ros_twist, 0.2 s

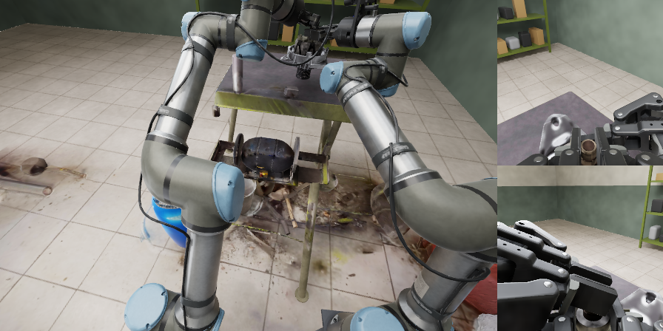R 734 -99 1110, 70 68 -21, 70 -72 0, 31. L 734 -100 1132, 66 -65 -39, -70 -71 1, 15. Camera -96 37 1331, 68 5 -73, 9 -100 2

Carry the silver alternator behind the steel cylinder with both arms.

right_twist: {linear: {x: 0.021, y: 0.056, z: 0.000}, angular: {x: 0.00, y: 0.00, z: 0.00}}
right_gripper: {position: 0.000}
left_twist: {linear: {x: 0.022, y: 0.059, z: 0.000}, angular: {x: 0.00, y: 0.00, z: 0.00}}
left_gripper: {position: 0.000}
